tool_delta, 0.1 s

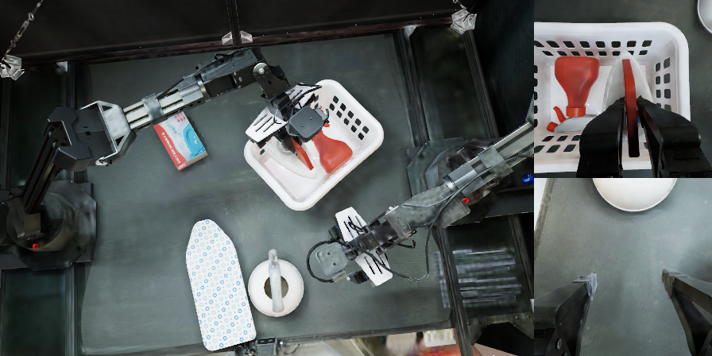R 144 916 54, -33 91 -23, -45 6 89, 63. L 48 857 285, 34 85 -40, -73 -3 -69, 10. Camera 1018, -1 97 24, 100 1 0

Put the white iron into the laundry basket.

R500500500500500500501 L490500514502501500490
